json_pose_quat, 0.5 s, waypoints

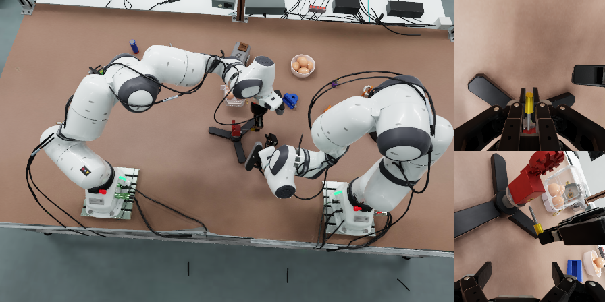R 208 -130 70, 77 17 -62, 64 -32 70, 88. L 276 -102 81, -30 -3 -95, -95 -12 30, 13. Camera -302 10 1276, 36 1 -93, 6 -100 1
{"right": {"position": [0.208, -0.130, 0.070], "rotation": [0.188, 0.710, 0.551, 0.395], "gripper": 0.088}, "left": {"position": [0.276, -0.102, 0.081], "rotation": [0.113, 0.741, -0.654, -0.104], "gripper": 0.013}}

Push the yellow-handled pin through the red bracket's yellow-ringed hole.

{"right": {"position": [0.208, -0.129, 0.070], "rotation": [0.188, 0.710, 0.552, 0.395]}, "left": {"position": [0.276, -0.081, 0.086], "rotation": [0.101, 0.742, -0.655, -0.097], "gripper": 0.000}}
